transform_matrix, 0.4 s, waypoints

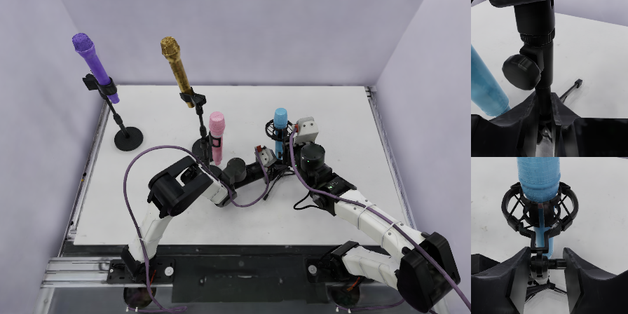R 338 -156 199, 94 19 -27, 20 -98 2, 37. L 326 -151 95, 40 -92 5, -92 -39 3, 14. Camera -162 14 960, 51 0 -86, 0 -100 0
right matrix: 0.265 0.198 0.944 0.338 0.070 -0.980 0.186 -0.156 0.962 0.016 -0.274 0.199; gripper: 0.037
left matrix: 0.005 -0.919 0.395 0.326 0.059 -0.394 -0.917 -0.151 0.998 0.028 0.052 0.095; gripper: 0.014

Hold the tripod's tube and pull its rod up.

right matrix: 0.246 0.208 0.947 0.339 0.059 -0.978 0.200 -0.155 0.967 0.007 -0.253 0.245; gripper: 0.000
left matrix: 0.050 -0.920 0.388 0.321 0.005 -0.388 -0.921 -0.146 0.999 0.048 -0.015 0.071; gripper: 0.000
